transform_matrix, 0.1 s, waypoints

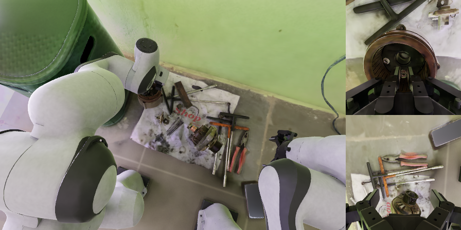R 335 -228 335, 3 0 -100, -100 0 -3, 85. L 474 305 119, -12 11 -99, -99 -3 12, 13. Camera 231 80 921, 20 7 -98, 34 -94 0
right matrix: 0.005 -1.000 0.030 0.335 -1.000 -0.005 -0.004 -0.228 0.005 -0.030 -1.000 0.335; gripper: 0.085
left matrix: 0.020 -0.992 -0.121 0.474 -0.994 -0.033 0.105 0.305 -0.108 0.118 -0.987 0.119; gripper: 0.013

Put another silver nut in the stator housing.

left matrix: -0.006 -0.995 -0.097 0.483 -0.990 -0.008 0.143 0.315 -0.143 0.097 -0.985 0.101; gripper: 0.000
